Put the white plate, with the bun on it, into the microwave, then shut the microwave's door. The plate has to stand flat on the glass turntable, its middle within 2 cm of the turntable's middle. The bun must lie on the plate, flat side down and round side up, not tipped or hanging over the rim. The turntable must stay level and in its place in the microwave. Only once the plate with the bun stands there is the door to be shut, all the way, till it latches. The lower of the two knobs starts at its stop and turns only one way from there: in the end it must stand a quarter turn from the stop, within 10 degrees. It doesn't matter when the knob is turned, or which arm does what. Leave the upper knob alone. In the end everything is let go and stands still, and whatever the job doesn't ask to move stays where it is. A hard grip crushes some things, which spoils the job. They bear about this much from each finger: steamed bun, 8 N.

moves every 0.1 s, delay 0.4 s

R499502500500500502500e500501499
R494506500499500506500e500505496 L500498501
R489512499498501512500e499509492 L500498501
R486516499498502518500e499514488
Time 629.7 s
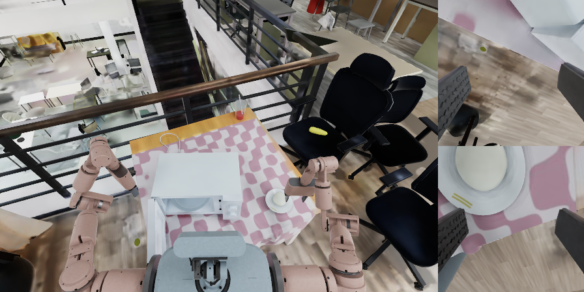C550 R593775384500600502600500497082e613742337 L386731378503600498575497435082e350700350

R484518498498503523500e499518484
R484517499499505527500e499520480
R488515501501508529500e499522477
R494512504503511529500e500522474
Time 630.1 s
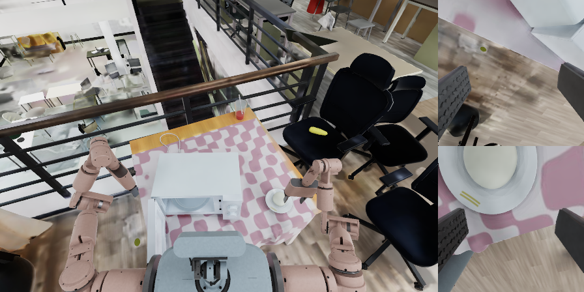C550 R591779383487599499599513496082e613745335 L386731378503600499575497434082e350700350

R502509506505514528500e501521473
R511505507507516526500e501519472
R520502506507517523500e502516473
R526501505507517518500e502513476
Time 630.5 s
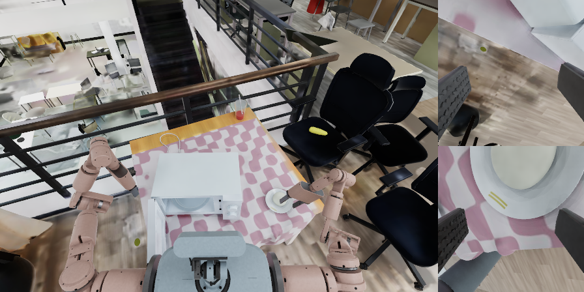C550 R585785383449586502585551489082e612753326 L386731378503600499575497434082e350700350

R527500505507515514500e502511479
R523499503506512510500e502507484
R515499502503507506500e501504490
R506499501501503502500e500501497
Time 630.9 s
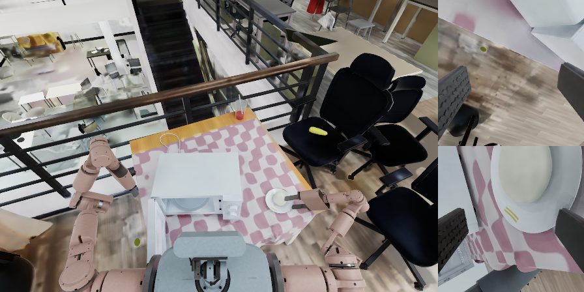C550 R591787386425561524558579479082e613761315 L386731378503600498575497434082e350700350

R501499502
R500499502
R500499502
R500499502
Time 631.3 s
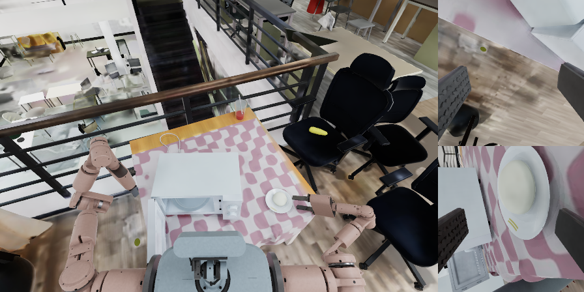C550 R598787386422549538544587478082e613764309 L386731378503600498575497434082e350700350

R500499502
hold
R499505501500500500460
R498511501500500500460
R497512502500500500482
R498507501500500500494
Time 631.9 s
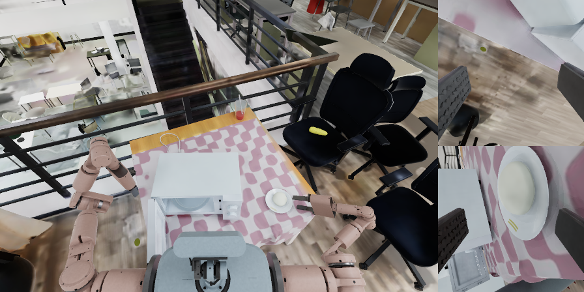C550 R598787386422549539543587477082e613764309 L386731378503600498575497434082e350700350

R498506501
R498509501
R498510501
R498508501
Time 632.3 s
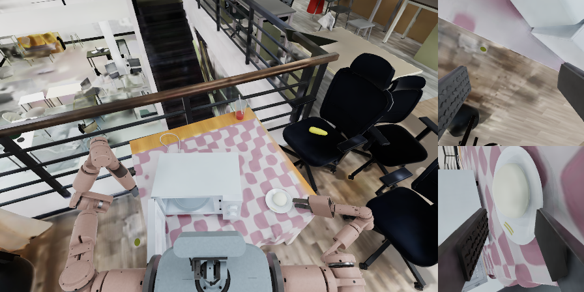C550 R598790387422549539544587478042e613764308 L386731378503600498575497434082e350700350

R498506501
R497505501
R496505502
R496504502
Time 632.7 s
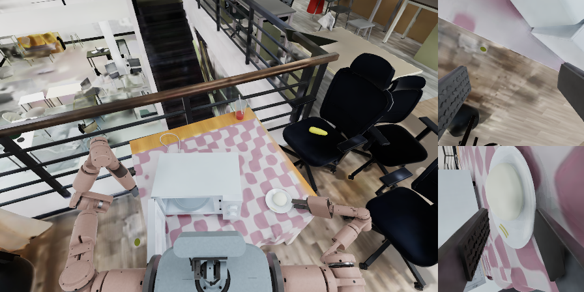C550 R597793388422549540544587478040e612765308 L386731378503600498575497434082e350700350

R497503502
R497503501
R497503501
R497503501
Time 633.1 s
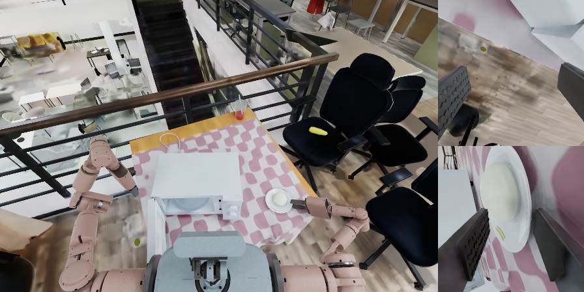C550 R596796388422549539544587478040e611765307 L386731378503600498575497434082e350700350

R497502502
R497501502
R497500501
R497500501
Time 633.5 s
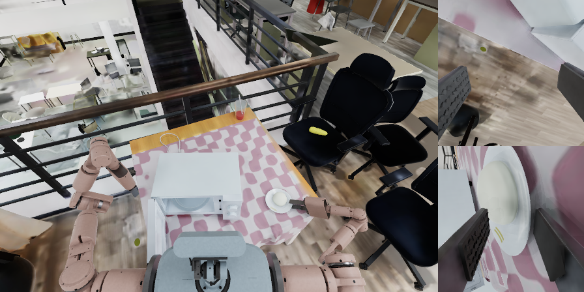C550 R595797389422549539544587478040e610765307 L386731378503600498575497434082e350700350

R498500502
R498501502
R497501501
R497500501
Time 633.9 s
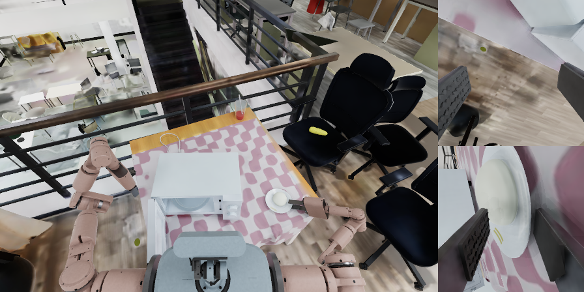C550 R594798389422549539543587478040e610766307 L386731378503600498575497434082e350700350

R498500501
R498500501
R498500502
R497501502
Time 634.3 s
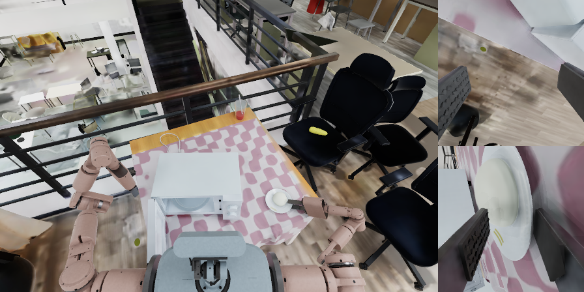C550 R593798389422549539543587478040e609766308 L386731378503600498575497434082e350700350

R498501501
hold
hold
hold
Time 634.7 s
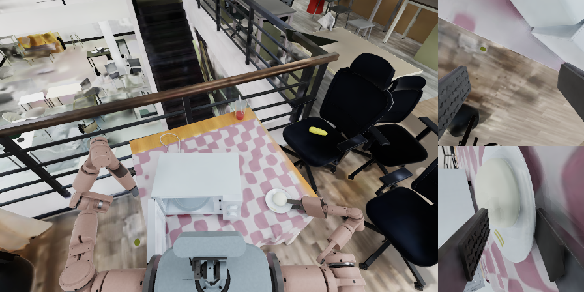C550 R592798390422549539543587478040e608766308 L386731378503600498575497434082e350700350

hold
R499500500500500500460
R499500500500500500460
R500499500500500501486
R500500500500500501495
R500499501500500500495
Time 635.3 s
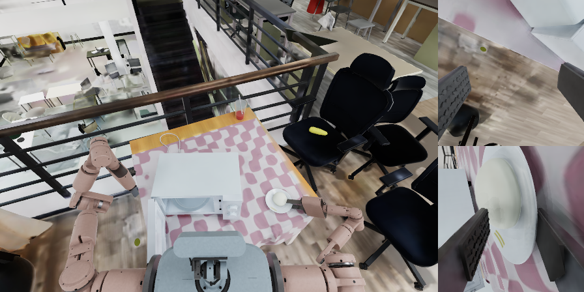C550 R592798390422549539544587478027e608766308 L386731378503600498575497434082e350700350

R500499500500500500495
hold
hold
R501496500501500502495
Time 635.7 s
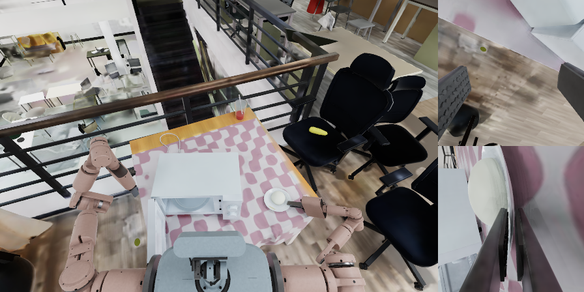C550 R591799390422549539543587477005e608766308 L386731378503600498575497434082e350700350

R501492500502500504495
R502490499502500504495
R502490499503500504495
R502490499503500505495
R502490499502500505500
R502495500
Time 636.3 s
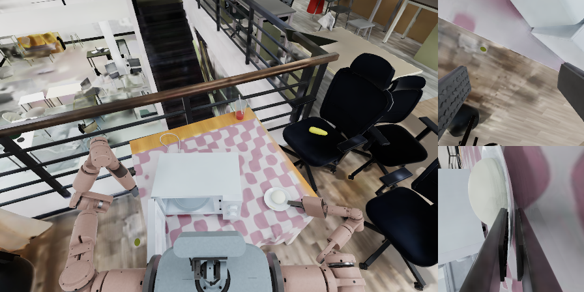C550 R591796390420545540540589479005e608766308 L386731378503600498575497434082e350700350

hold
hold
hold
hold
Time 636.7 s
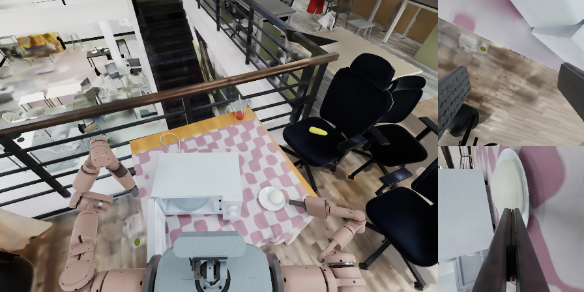C550 R592792390418539541534592482000e609765309 L386731378503600498575497434082e350700350

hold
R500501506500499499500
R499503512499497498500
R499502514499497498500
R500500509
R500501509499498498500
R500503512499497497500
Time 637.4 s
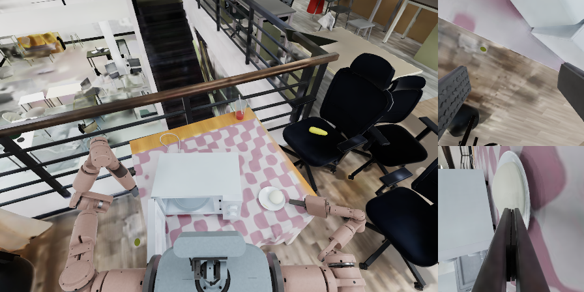C550 R592792391417539540535592483000e610764310 L386731378503600498575497434082e350700350

R500502514499497498500
R500501509
R500501509500498498500
R500503512499497497500
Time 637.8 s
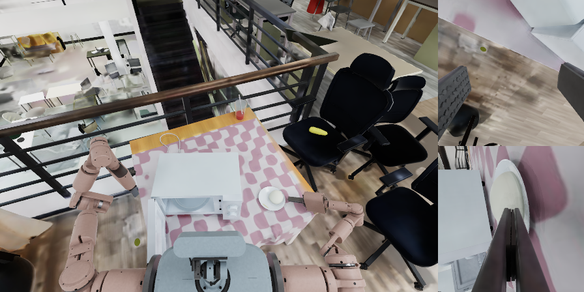C550 R592793396417542537538591483000e612761315 L386731378503600498575497434082e350700350

R500502514499497498500
R500500510
R498501509499498498500
R497503511499497497500
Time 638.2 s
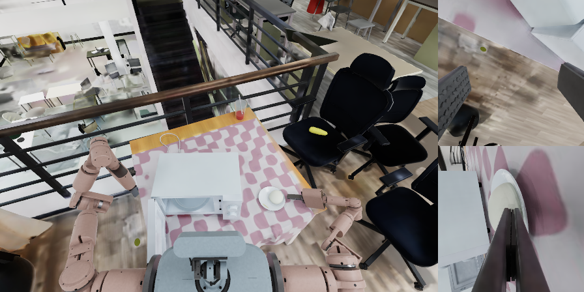C550 R592795400417544533541590483000e615757320 L386731378503600498575497434082e350700350

R498502511499497498500
R494501505
R490500499
R489501497
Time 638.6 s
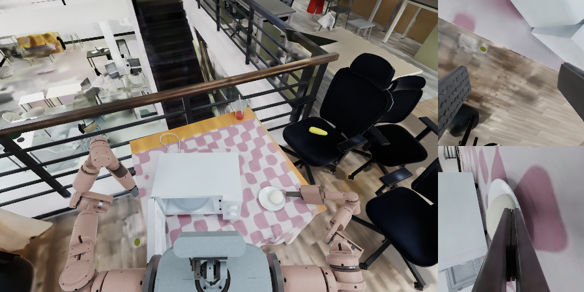C550 R591796405417547530544588484000e616753325 L386731378503600498575497434082e350700350

R488502497
R488502497
R488502496
R489502496
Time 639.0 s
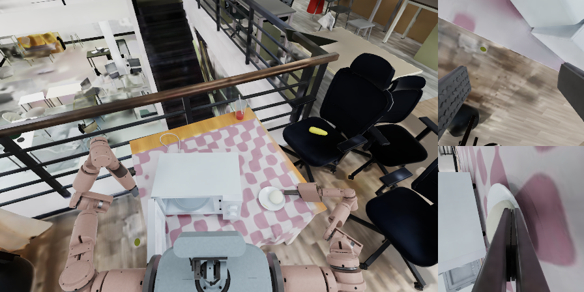C550 R589796407417549528546587484000e616751328 L386731378503600498575497434082e350700350

R489502497
R491500498
R494499498
R503497497
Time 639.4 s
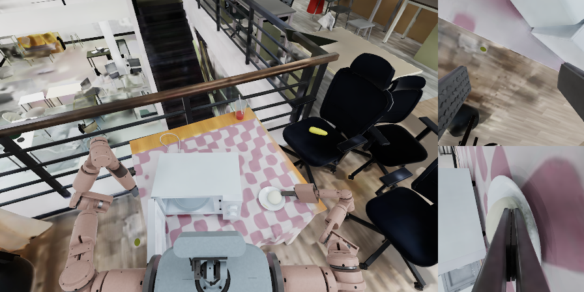C550 R584797405417549528546587484000e612754326 L386731378503600498575497434082e350700350

R510495497500502500500
R511495497
R507497492500502500500
R505498489500503500500
